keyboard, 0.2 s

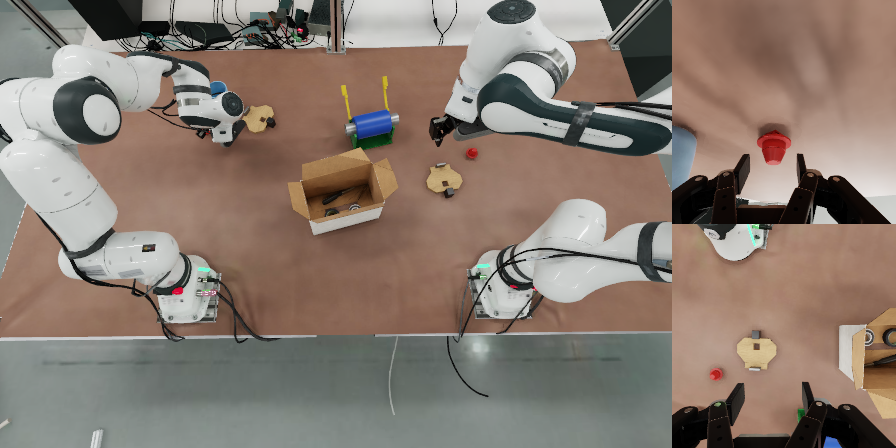R 298 722 466, 6 100 -5, -97 4 -24, 65. L -524 1005 715, -59 74 31, -47 -1 -88, 55. Camera 1051, -1 95 30, 100 1 0

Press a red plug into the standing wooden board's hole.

R> x1 L> a3 f4 w1
